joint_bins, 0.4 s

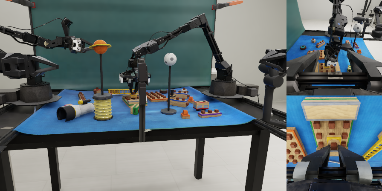R joints 2 30 -3 -17 62 -90, 36 10 62, 26 7 -96, -18 98 2, 12. L joints 0 -53 71 -2 -15 -1, -1 185 287, 0 -100 -5, -100 -1 4, 56. Camera -979 107 274, 96 -14 -22, -15 -99 0

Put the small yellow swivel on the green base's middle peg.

128 129 128 128 127 128 0 128 128 128 128 128 128 255
